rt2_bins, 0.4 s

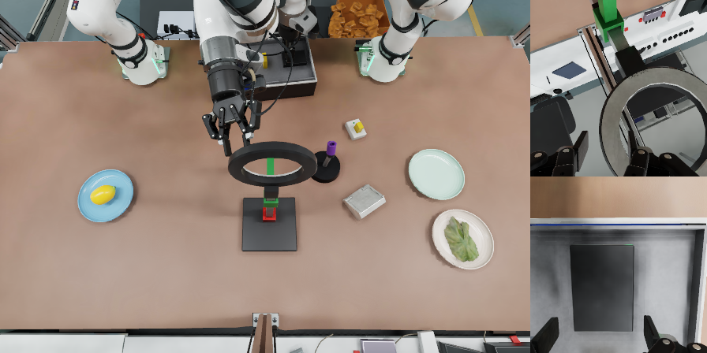R 24 94 118, -2 -1 -100, 99 11 -2, 89. L 579 -48 430, 94 16 -31, -2 91 42, 46. Camera 820 19 943, -33 -1 -94, 0 100 -1

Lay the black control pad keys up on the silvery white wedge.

0 128 128 121 129 129 128 0 128 128 128 128 128 128 123
